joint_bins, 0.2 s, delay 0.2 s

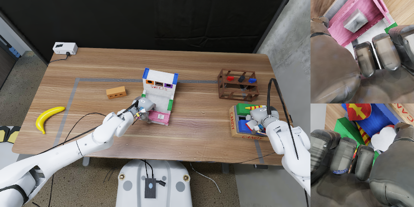R joints -91 -67 21 -126 -52 -17 52, 428 -469 118, -14 -46 -87, -96 28 1, 52, tips -68 -135 231, -66 -199 232, -28 -145 132, -7 -147 129, 13 -153 122. L joints 21 49 69 -111 38 25 -22, 514 26 25, 1 0 -100, 98 -21 1, 52, tips -72 138 220, -74 203 220, -33 152 123, -12 153 120, 8 159 113. Camera 157 1 848, 46 0 -89, 1 -100 0

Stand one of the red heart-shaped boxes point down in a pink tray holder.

131 128 134 123 135 129 133 102 128 128 128 128 128 128 128 128 128 128 128 128 128 128 128 128 128 128 127 128 128 128 186 126 124 128 126 132 128 128 128 128 128 128 128 128 128 128
